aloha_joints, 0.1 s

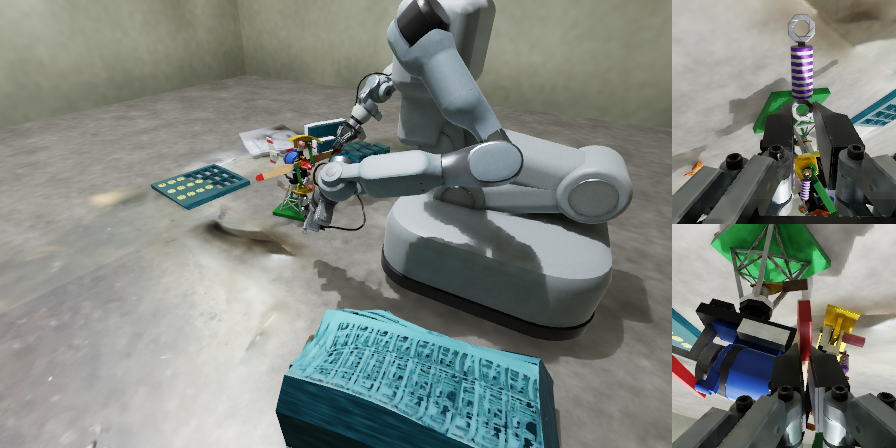R joints -5 28 -69 122 -128 30 -11, 379 -68 266, 41 50 -76, -87 46 -17, 5. L joints 107 -76 -55 -115 -153 7 -51, 266 286 183, 57 -37 -73, 79 51 35, 13. Camera -277 1069 770, 41 -73 -54, -87 -49 1
[1.872, -1.319, -0.966, -1.999, -2.668, 0.115, -0.897, 0.13, -0.088, 0.488, -1.200, 2.123, -2.236, 0.517, -0.184, 0.05]

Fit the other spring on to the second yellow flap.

[1.889, -1.383, -0.936, -2.024, -2.710, 0.226, -0.815, 0.00, -0.088, 0.488, -1.200, 2.123, -2.236, 0.517, -0.184, 0.00]
